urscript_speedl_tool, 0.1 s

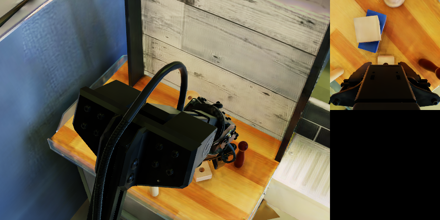R 65 627 365, -6 98 20, 97 0 25, 44. Camera 667, 0 79 61, 100 0 0

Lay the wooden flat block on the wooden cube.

speedl(in_tool([-0.010, -0.001, 0.038, 0.00, 0.00, 0.00]), a=5)
rq_move(51)
